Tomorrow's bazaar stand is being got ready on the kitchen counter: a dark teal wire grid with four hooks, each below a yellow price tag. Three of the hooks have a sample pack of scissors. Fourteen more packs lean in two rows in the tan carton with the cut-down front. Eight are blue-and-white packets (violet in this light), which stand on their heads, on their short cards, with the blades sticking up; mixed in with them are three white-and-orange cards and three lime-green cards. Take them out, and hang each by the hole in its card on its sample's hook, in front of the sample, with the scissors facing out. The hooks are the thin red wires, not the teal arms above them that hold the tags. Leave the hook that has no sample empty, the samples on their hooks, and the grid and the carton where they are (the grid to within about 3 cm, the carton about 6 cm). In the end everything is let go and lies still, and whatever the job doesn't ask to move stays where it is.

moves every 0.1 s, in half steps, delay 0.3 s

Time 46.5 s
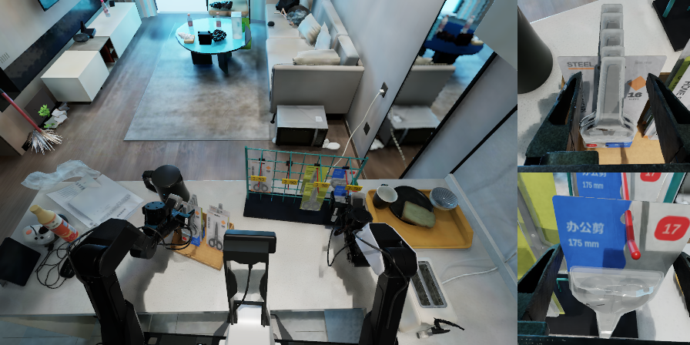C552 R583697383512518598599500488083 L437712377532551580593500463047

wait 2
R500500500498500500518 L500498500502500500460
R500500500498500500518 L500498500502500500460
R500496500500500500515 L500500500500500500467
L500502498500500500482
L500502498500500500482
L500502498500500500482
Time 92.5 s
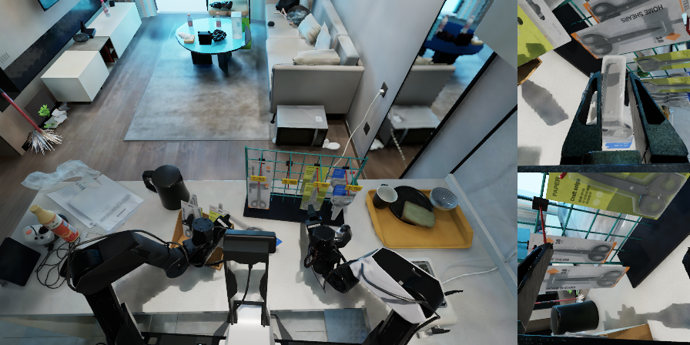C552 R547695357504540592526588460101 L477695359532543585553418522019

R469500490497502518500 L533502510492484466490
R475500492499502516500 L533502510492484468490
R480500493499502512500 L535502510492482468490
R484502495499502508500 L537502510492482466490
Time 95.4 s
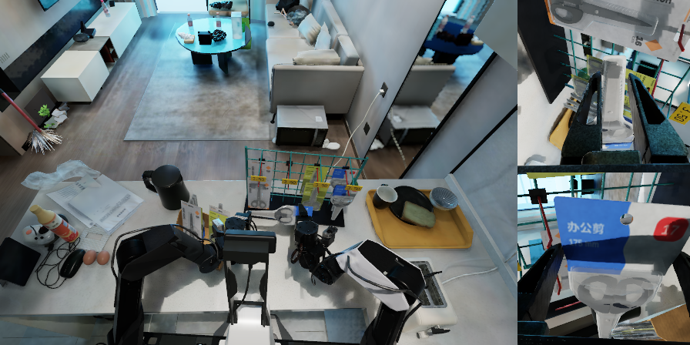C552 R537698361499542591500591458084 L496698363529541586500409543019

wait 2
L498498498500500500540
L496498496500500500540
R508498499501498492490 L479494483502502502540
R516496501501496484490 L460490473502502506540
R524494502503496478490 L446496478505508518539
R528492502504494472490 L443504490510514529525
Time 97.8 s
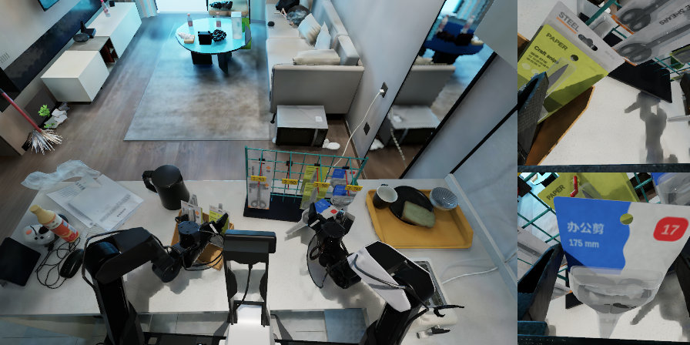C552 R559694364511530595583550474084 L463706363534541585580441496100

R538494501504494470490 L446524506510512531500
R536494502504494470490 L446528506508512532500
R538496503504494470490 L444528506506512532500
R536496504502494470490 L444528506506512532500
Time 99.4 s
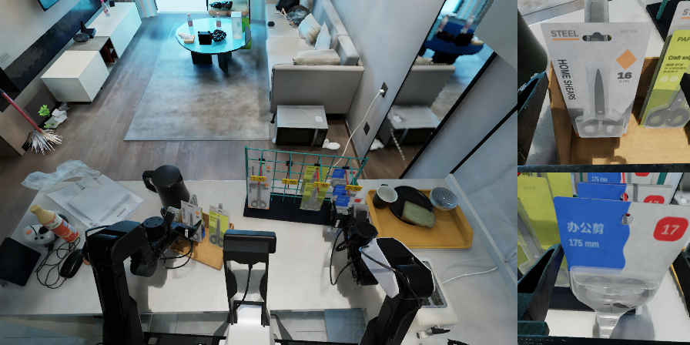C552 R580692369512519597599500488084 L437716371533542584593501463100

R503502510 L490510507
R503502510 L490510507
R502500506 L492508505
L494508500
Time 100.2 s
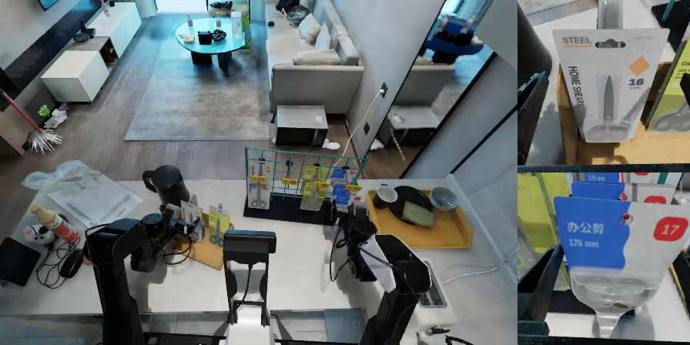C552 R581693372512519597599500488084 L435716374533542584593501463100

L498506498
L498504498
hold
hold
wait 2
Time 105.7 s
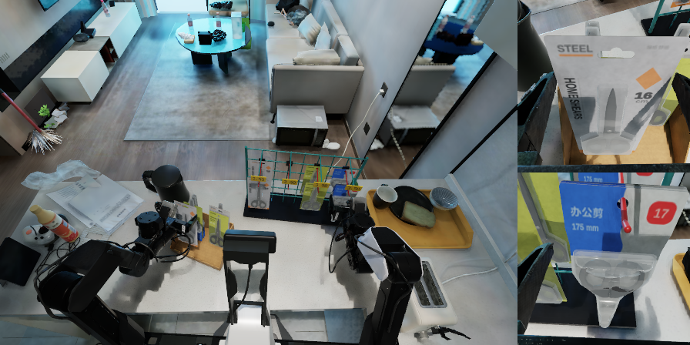C552 R582696378512519597599500488100 L440696365530541586594501467087

R497496490 L555476488506500498490
R497496490 L555478490506500496490
R497498488 L559476490506494498490
R497498486 L579472487506496498490
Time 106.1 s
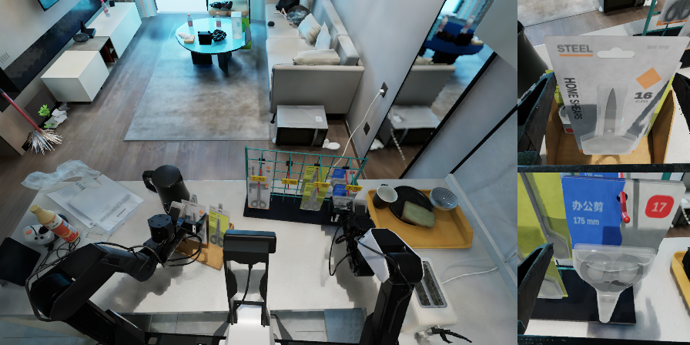C552 R582696376512519597599500488100 L450691362528537589595501470087

R497498490 L555480490
R497498490 L555480490504500496490
R497498488 L559476490506494498490
R497498486 L573474487508498495490
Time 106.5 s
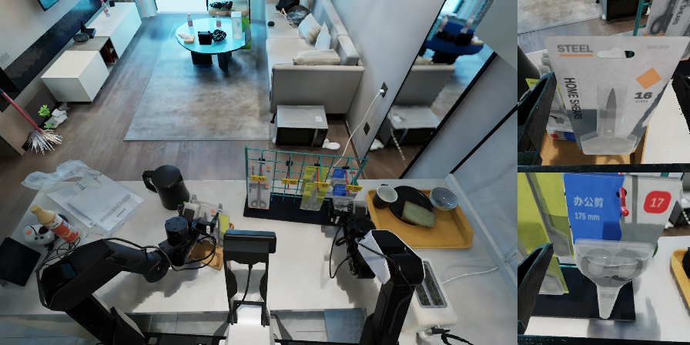C552 R582696374512519597599500488100 L461687361524535591597501474087

R497496486 L575476485506498498490
R497498486498498500500 L575472487506494498490
R497498488 L567474489506496498490
R497500486496500500500 L568482495506498498490
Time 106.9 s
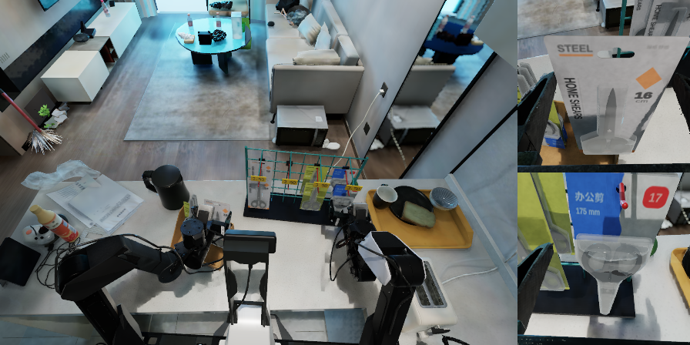C552 R582696372512519597599500488100 L471683359519531593598501480087

R497502486 L570484501508494497490
R495498488 L556490502506496498490
R497500488496500500500 L551506517504498498490
R497500486494500500500 L547514537504496498490
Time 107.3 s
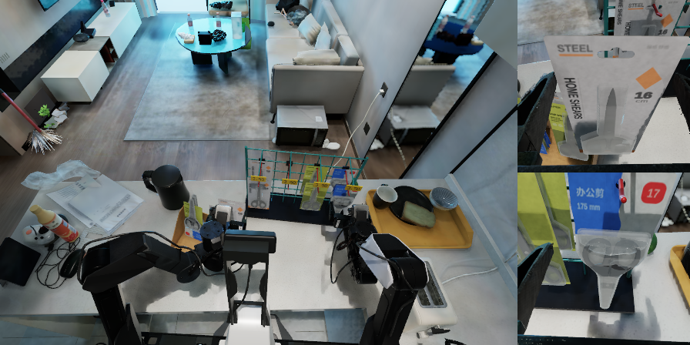C552 R581696370511520597599500488100 L484678358514526595599501485087

R497498488494500500500 L543520549504494498490
R497498488494500500500 L535532550
R497498490494500500500 L527528548
R497496490494500502500 L523524545502496500490
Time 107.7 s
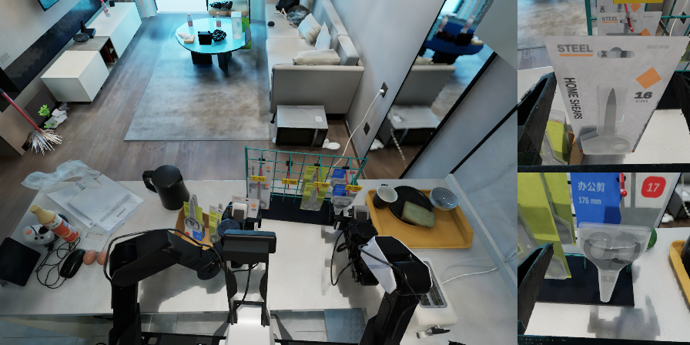C552 R581696368511523597599500488100 L494681364513524596599501487087

R498496494 L514512527
R498494496498498500500 L514512523
R498498494496498500500 L514510527
R500498494 L506506526
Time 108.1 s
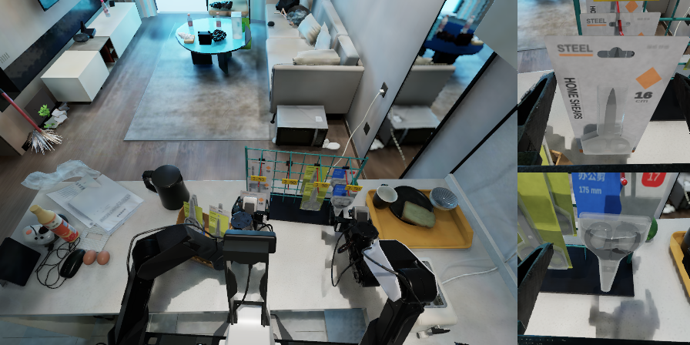C552 R581696367511528595599500488100 L499686371511523597599501489087

R498496496498500500500 L505508522
R498498496 L505506520
R498496496498500500500 L503504520
L501502512
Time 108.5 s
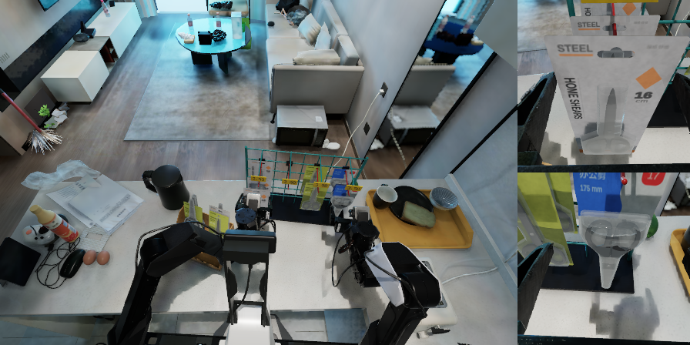C552 R581696366511530595599500489100 L500687375511523597599501489087

R498496498 L501502510
R500498498498500500500 L503504512
R500498498 L501506514
R500496496498500500500 L501506514
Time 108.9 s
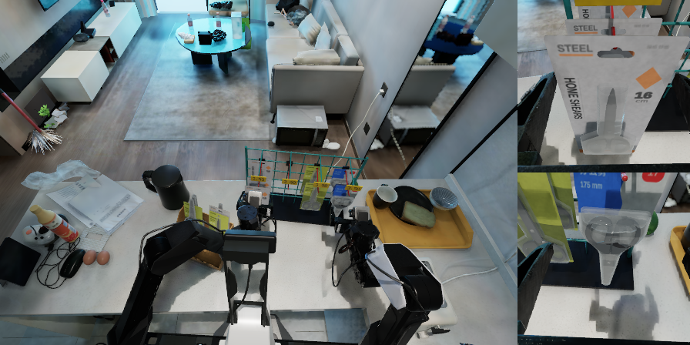C552 R581696365511531594599500489100 L501688378511523597599501489087

R498498496496500500500 L501504512
L501502508
hold
hold
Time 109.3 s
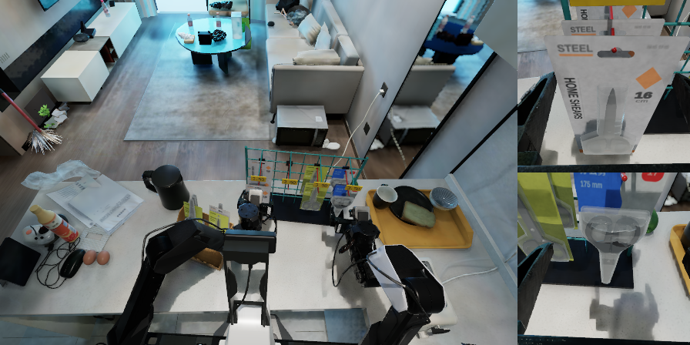C552 R581696365511533594599500488100 L502689380511523597599501489087

hold
hold
L500500504
L500502506
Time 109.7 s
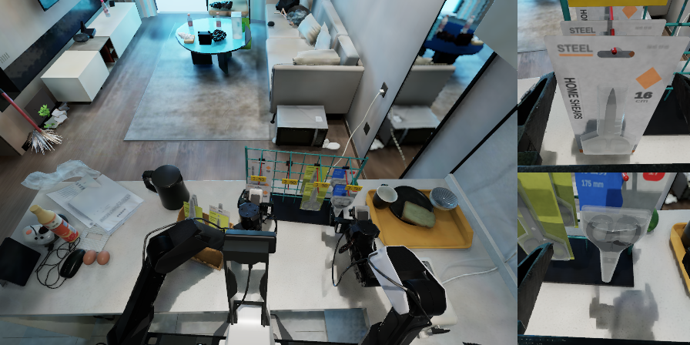C552 R581696365511533594599500489100 L502689381511523597599501489087

L501506508
L501510508
L501512510
L501510512
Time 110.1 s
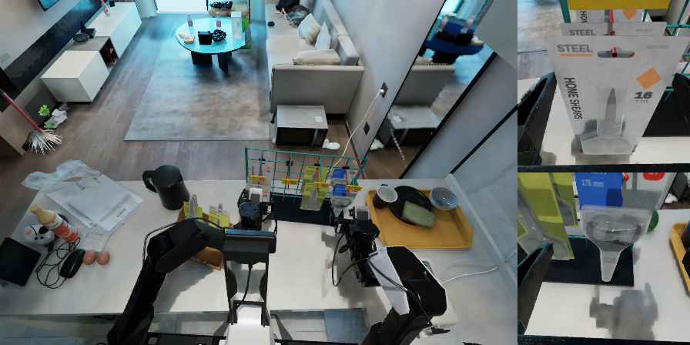C552 R580696364511534594599500489100 L502690382511523597599501489087

L501506512
L501506512
L503504514
L503506514
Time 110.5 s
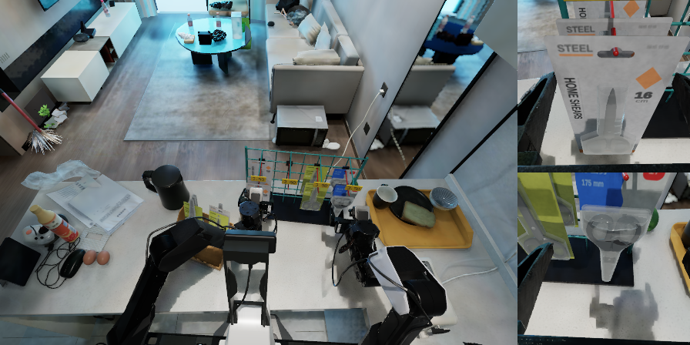C552 R580696364511534594599500489100 L502691384511523597599501489087

L501502514
L501502514
L501500514
L501500514
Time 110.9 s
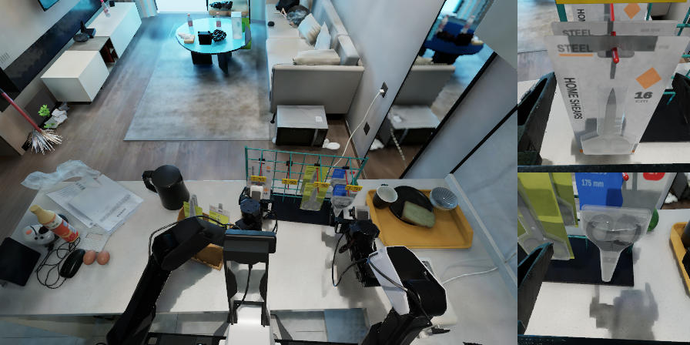C552 R580696364511534594599500489100 L502692386511523597599501489087

L501502514
L501502514
L501504512
L501504512
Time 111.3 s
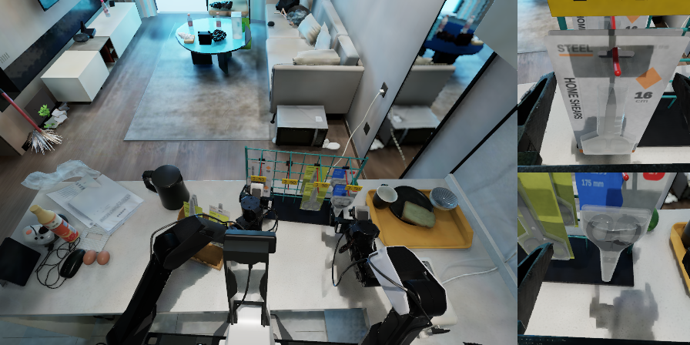C552 R580696364511534594599500489100 L503692389511523597599501489087

L500502506
hold
hold
hold
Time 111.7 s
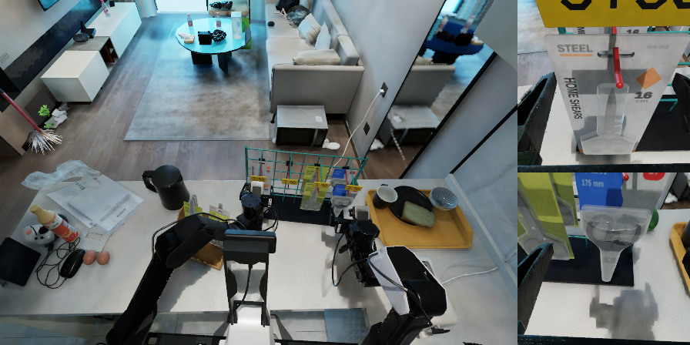C552 R580696364511534594599500489100 L503693391511523597599501489087

L500500498500500498514
L502498494500500498514
L498496472502500500511
L495496450
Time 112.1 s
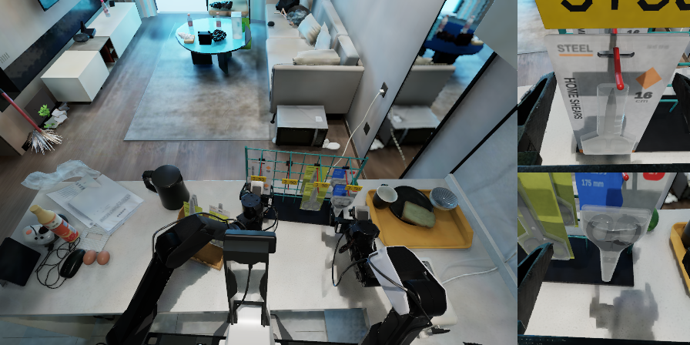C552 R580696364511534594599500489101 L503693391511523597599500489089

L485496433492504503500
L473494430482506503500
L470490446484504503500
L461494461480508505500
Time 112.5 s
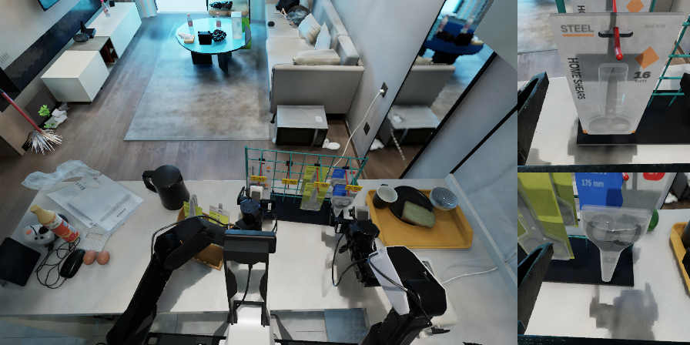C552 R580696364511534594599500489101 L502694383511525596599501488100

L452506467470512508500
L442504474467512510500
L439494482468508508500
L441502482468508506500
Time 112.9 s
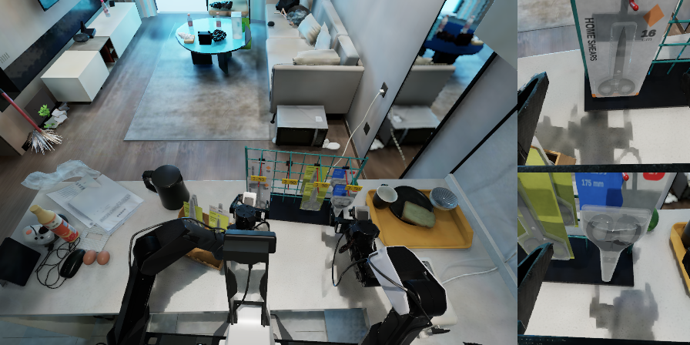C552 R580696364511534594599500489101 L495696374516541590598503481100

L441512482468510508500
L439526480470508508500
L441532482474506508500
L447536482476506508500
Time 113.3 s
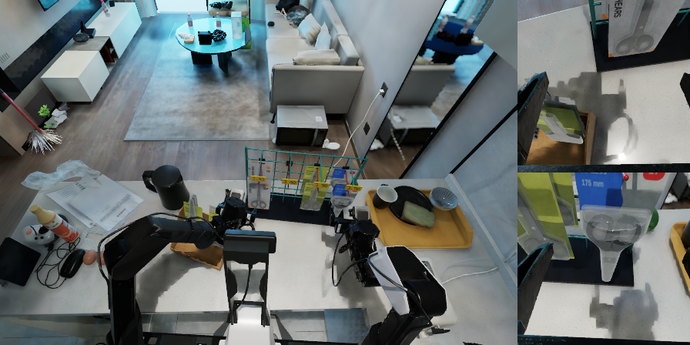C552 R580696364511534594599500489101 L484698369520562576596503473100

L451536481476506508500
L457532485480506507500
L459528489482506505500
L463528492484504505500
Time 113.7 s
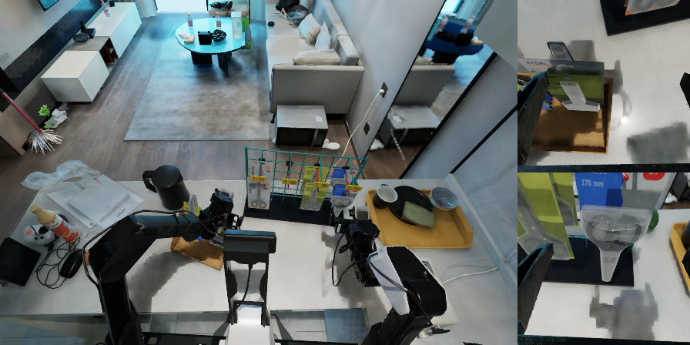C552 R580696364511534594599500489101 L474705365521576562594501467100

L466524498488502505500
L478516499492502503500
L484512505
L487508509
